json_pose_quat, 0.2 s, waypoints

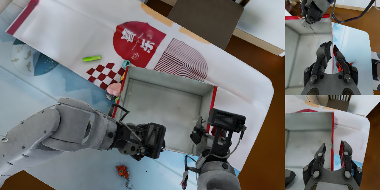R 525 -101 230, 75 24 -62, 27 -96 -4, 45. L 395 -13 234, 23 -83 -51, -97 -26 -1, 4. Camera 395 42 754, 20 11 -97, 50 -87 0
{"right": {"position": [0.525, -0.101, 0.230], "rotation": [0.078, -0.892, -0.114, -0.430], "gripper": 0.045}, "left": {"position": [0.395, -0.013, 0.234], "rotation": [0.297, 0.689, -0.531, 0.394], "gripper": 0.004}}

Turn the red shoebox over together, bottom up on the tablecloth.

{"right": {"position": [0.524, -0.102, 0.230], "rotation": [0.077, -0.892, -0.114, -0.430], "gripper": 0.046}, "left": {"position": [0.395, -0.012, 0.234], "rotation": [0.296, 0.689, -0.531, 0.394], "gripper": 0.000}}
